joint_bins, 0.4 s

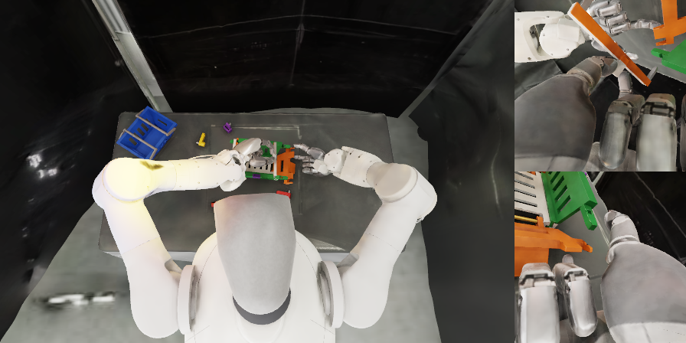R joints 107 -36 -67 79 68 8 -17, 503 -162 80, 37 92 -12, 22 4 98, 68, tips -58 -55 201, -55 -137 201, -25 -77 96, -5 -80 91, 13 -87 82. L joints 110 -25 -42 103 -23 -34 -8, 448 -64 195, -5 -74 -67, 97 11 -20, 9, tips -40 86 191, -41 104 192, -25 77 98, -4 79 93, 14 85 83. Camera 47 2 1210, 32 -1 -95, -3 -100 0

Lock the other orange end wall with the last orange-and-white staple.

128 128 128 128 128 128 128 189 128 128 128 128 128 128 128 128 128 128 128 128 128 128 128 98 165 117 87 98 88 144 0 128 128 128 128 128 128 128 128 128 128 128 128 128 128 128
